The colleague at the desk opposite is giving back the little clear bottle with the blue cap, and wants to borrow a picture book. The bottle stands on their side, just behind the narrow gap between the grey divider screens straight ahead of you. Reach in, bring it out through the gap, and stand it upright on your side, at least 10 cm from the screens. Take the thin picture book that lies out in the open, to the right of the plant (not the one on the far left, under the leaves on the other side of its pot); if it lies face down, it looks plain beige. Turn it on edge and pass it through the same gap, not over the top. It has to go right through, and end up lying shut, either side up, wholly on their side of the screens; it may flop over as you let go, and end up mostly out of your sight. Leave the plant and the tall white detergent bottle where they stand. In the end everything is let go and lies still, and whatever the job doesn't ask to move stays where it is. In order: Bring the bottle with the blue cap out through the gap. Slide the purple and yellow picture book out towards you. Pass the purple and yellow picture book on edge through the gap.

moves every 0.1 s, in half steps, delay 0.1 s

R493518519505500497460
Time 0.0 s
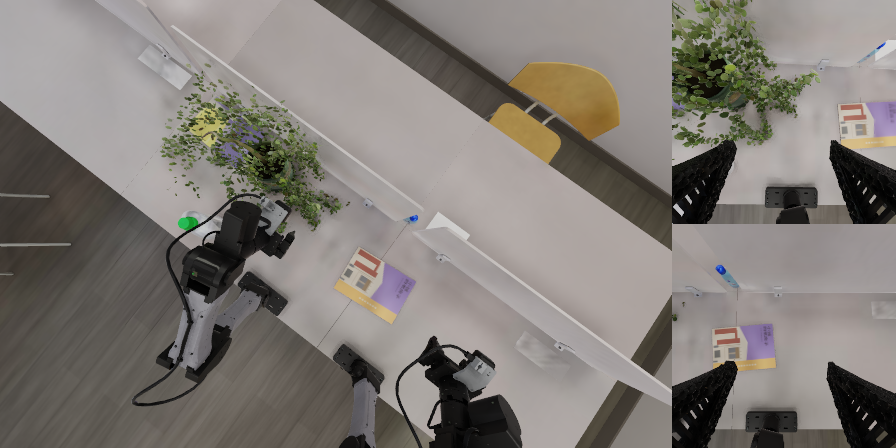C586 R573661183530587540579501439094 L461663263528589537582499443094

R487536536510500492460
R480546555516500488465
R485534564526504480484
R494522571531508475492
R506506555529510477500
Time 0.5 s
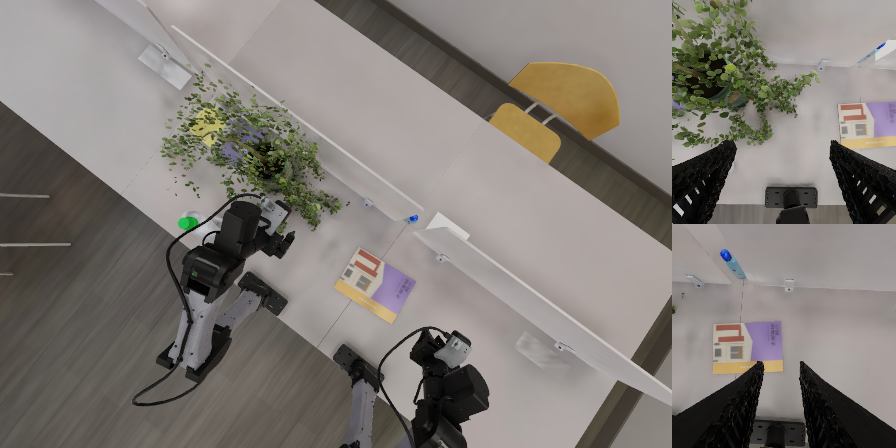C586 R566674189528586542582501443039 L461663263528589537582499443094

R509504560531510477500
R508508564533510478500
R496520571533508478500
R501504558530510479500
R505500561532510479500
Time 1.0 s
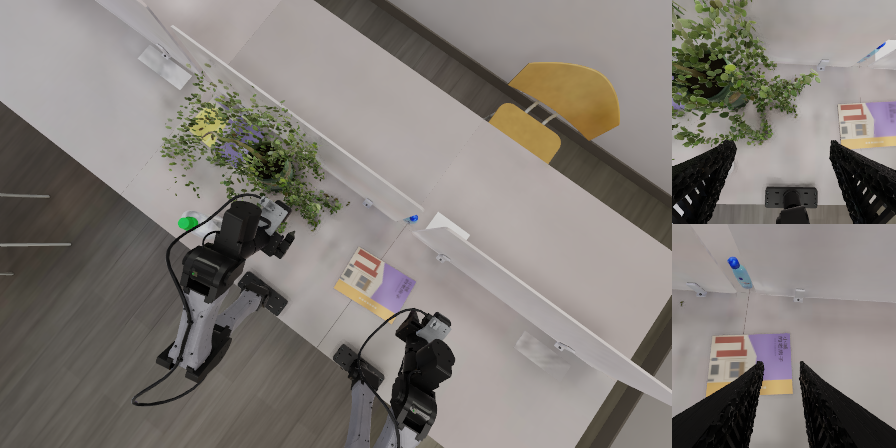C586 R562685199534580549583500444039 L461663263528589537582499443094

R506498566535512478500
R498512572537510477500
R501500560532510481500
R506498564534510480500
R506500572536510480500
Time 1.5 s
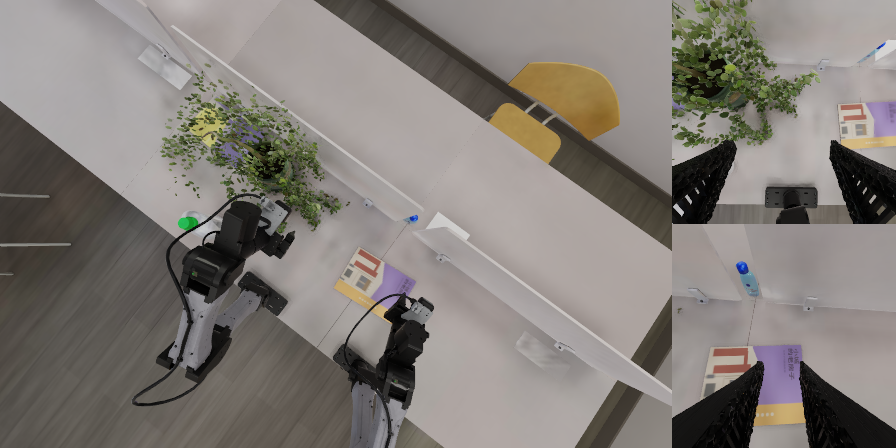C586 R559694209541572557583498444039 L461663263528589537582499443094

R496524578534508480500
R498514564529508485500
R501504566533510484500
R500498572538510483500
R492516579538508483500
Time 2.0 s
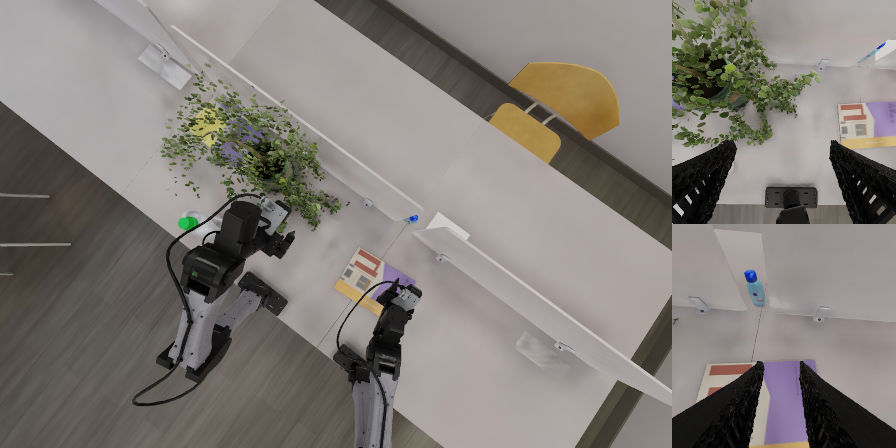C586 R556704219546562563582497444039 L461663263528589537582499443094

R497508561533508486500
R498500564537510485500
R498494570541510484500
R490510578539508483500
R495502559534506488500
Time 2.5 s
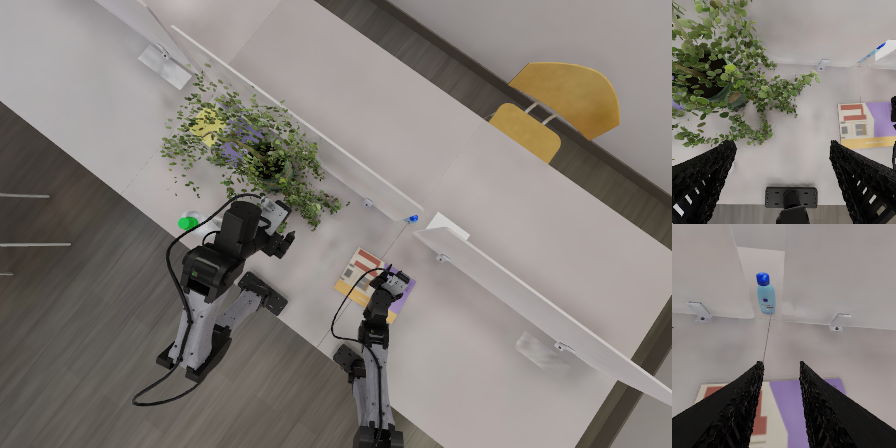C586 R552715230550552569582495443039 L461663263528589537582499443094

R502494563537506487500
R506490572541508486500
R504506582538506483500
R514498590538504483500
R528470598542504482500
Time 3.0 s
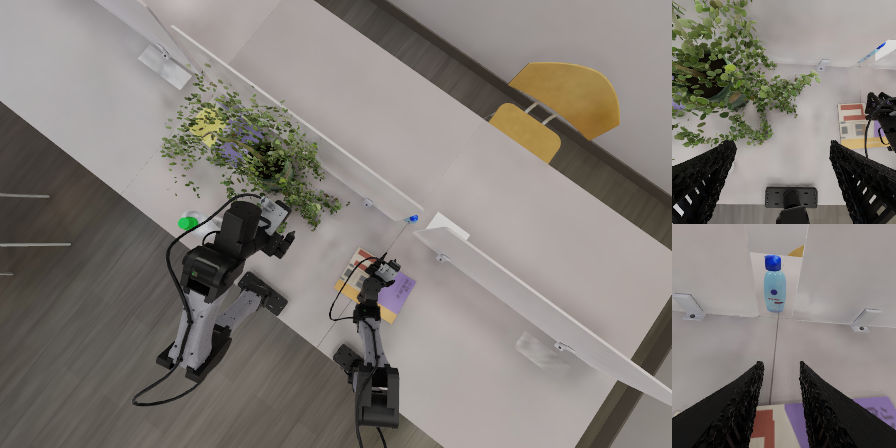C586 R551728239554544572581494442039 L461663263528589537582499443094

R535454594543504484500
R530452568535504486500
R534460552528504489500
R532466545523502491500
R532474545521502491500
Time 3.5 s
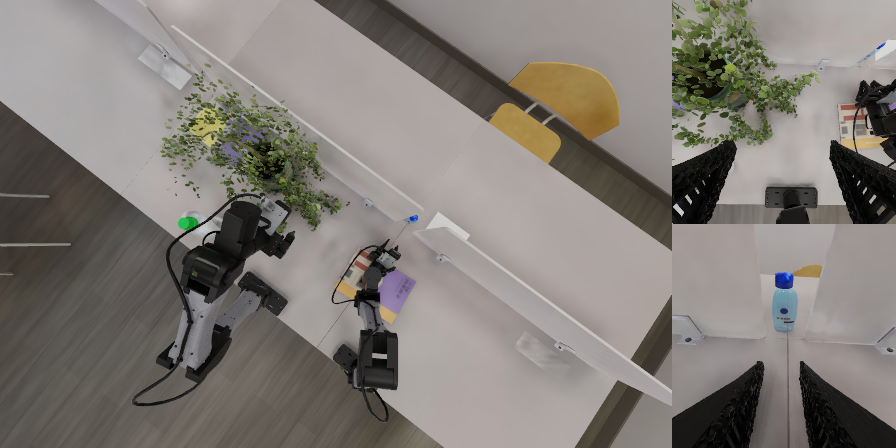C586 R555729252556530577581497442039 L461663263528589537582499443094

R525480540517500492500
R517480538516498494500
R514478535514498495500
R516478533514498495500
R516480533514498495500
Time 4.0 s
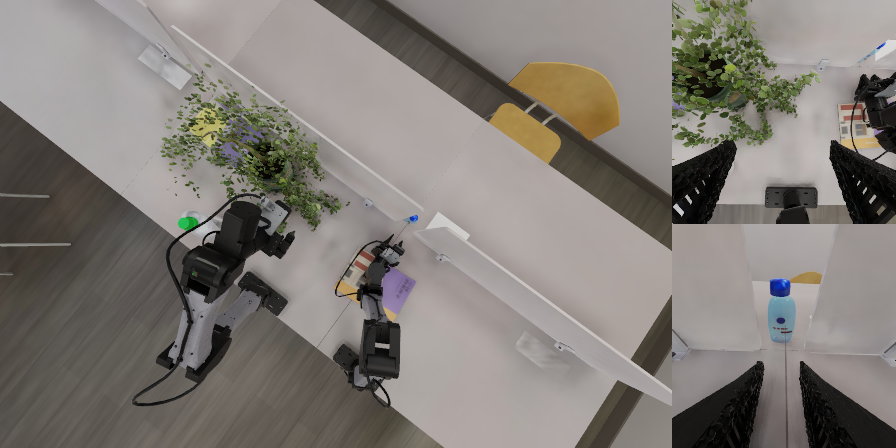C586 R559729256558526577580498440039 L461663263528589537582499443094

R517484531514498495500
R511486528512498495500
R509482523512498495500
R505480520511498497500
R506478518511498497500
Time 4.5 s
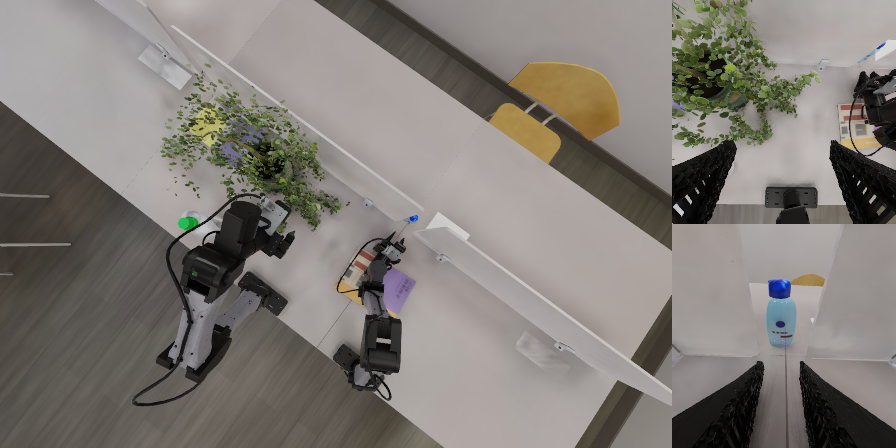C586 R560730258559524577580498440039 L461663263528589537582499443094

R506478518511498497500
R506478518511498497500
R505482514509498498500
R502490507
R499496504
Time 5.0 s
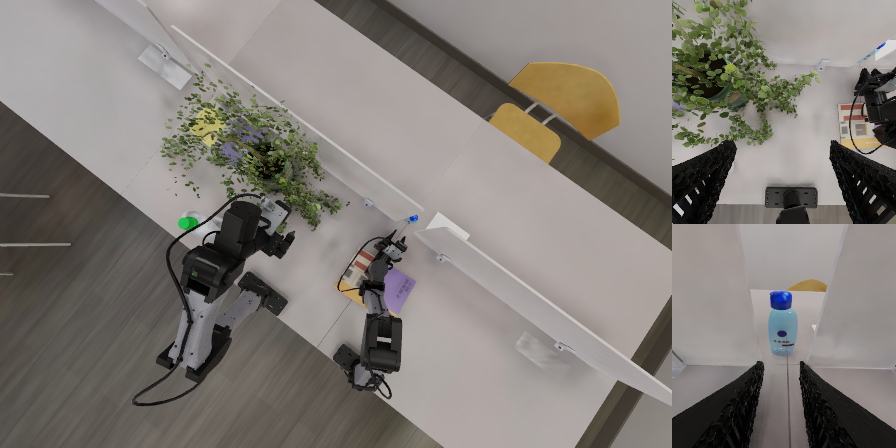C586 R561727260558520579580499441039 L461663263528589537582499443094

hold
hold
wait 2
R503488503500494500500
R509472504500488500500
R518446511500480500500
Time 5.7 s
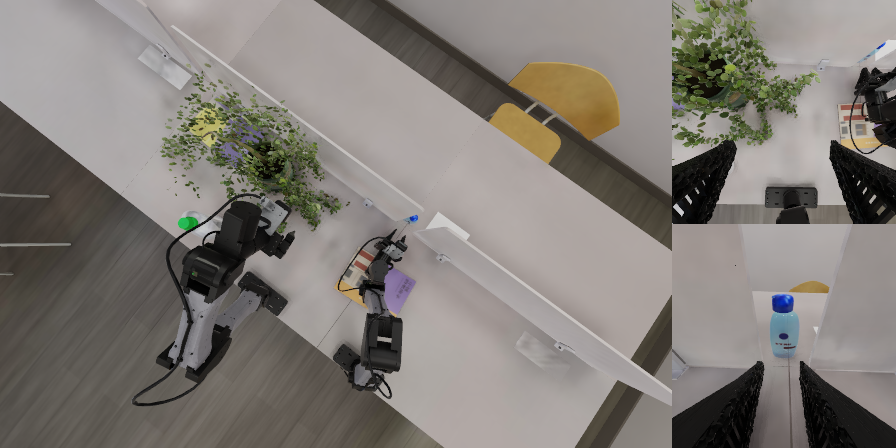C586 R561727261557520580581500442039 L461663263528589537582499443094

R523420514500472500500
R523412531500472500500
R518420544502476499500
R503452538498482499500
R496482530494486500500
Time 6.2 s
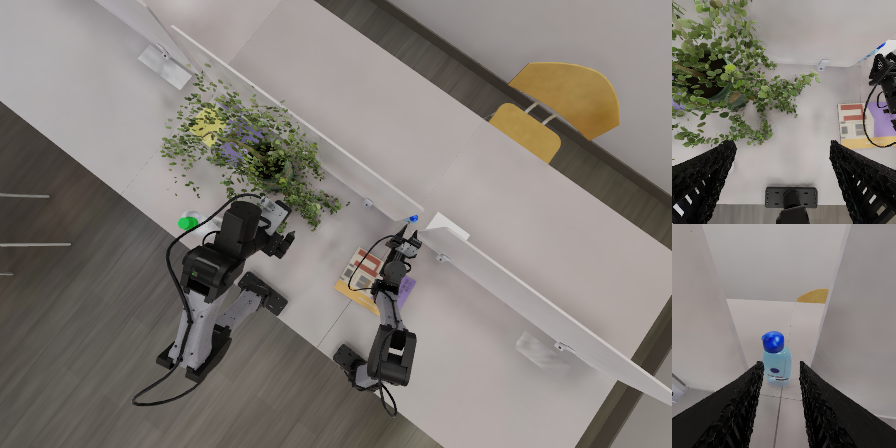C586 R568716266548517586587501452039 L461663263528589537582499443094

R499496527491492502500
R507494529495496503500
R508502519495498503500
R507520512491500504500
R508530508489500503500
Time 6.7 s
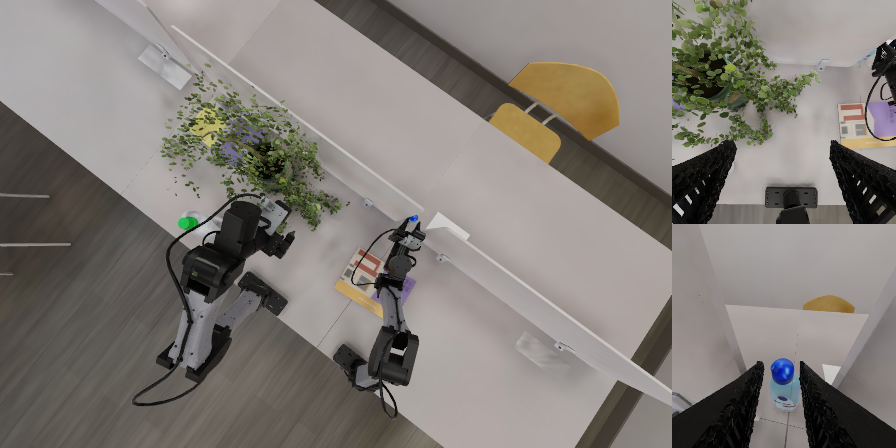C586 R569712272544515589590501455039 L461663263528589537582499443094

R509524513489500503500
R509518513491500502500
R509516515491500502500
R509518513491500502500
R506520508491500504500
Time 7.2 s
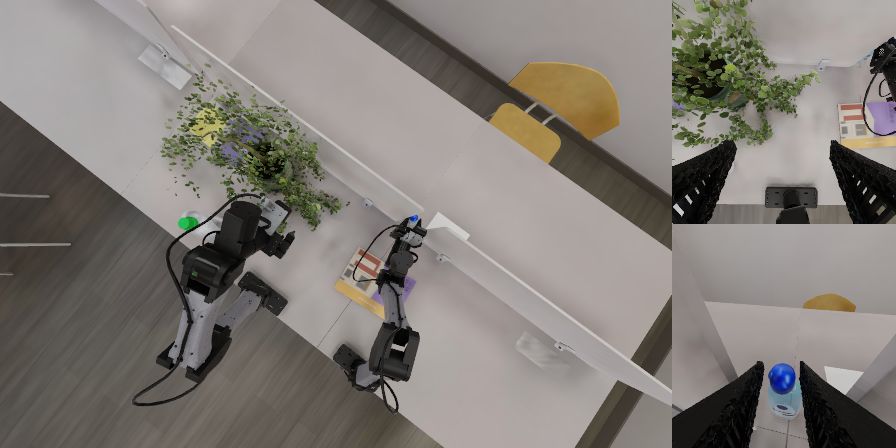C586 R570713275544516588590501455039 L461663263528589537582499443094

R504520501491500504500
R502518499491500502500
R501518498493500502500
R501516498493500502500
R501516498493500502500
